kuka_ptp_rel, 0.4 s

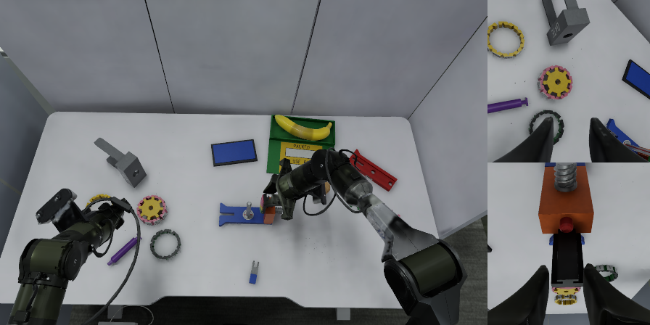R joints 26 111 -82 31 57 99, 339 -40 144, -1 50 -87, -100 -1 0, 25. L joints -2 52 -49 -1 55 -45, 242 288 263, 58 -3 -82, 55 -73 41, 27. Camera 17 27 952, 46 0 -89, 3 -100 2

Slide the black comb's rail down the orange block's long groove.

R: PTP_REL {A1 0.00, A2 0.44, A3 0.84, A4 0.48, A5 -1.08, A6 -0.84}
R: GRIP(0.0)
L: GRIP(28.3)
